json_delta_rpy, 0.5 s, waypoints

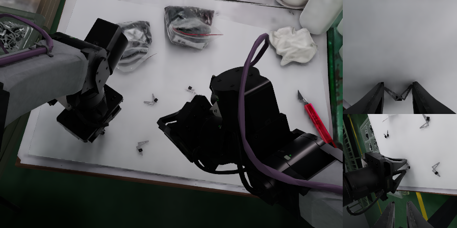R 242 -19 149, 43 63 -65, -37 -53 -76, 11. L 292 112 23, 2 3 -100, 80 -60 0, 28. Camera 7 3 720, 41 -5 -91, -2 -100 4

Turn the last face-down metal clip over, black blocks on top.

{"right": {"position": {"x": 12.4, "y": 38.4, "z": -25.5}, "rotation": {"roll": 0.0, "pitch": -0.1, "yaw": 0.3}, "grip": 0.22}, "left": {"position": {"x": 5.8, "y": -3.5, "z": 32.3}, "rotation": {"roll": -13.4, "pitch": 8.7, "yaw": 0.1}, "grip": 0.28}}
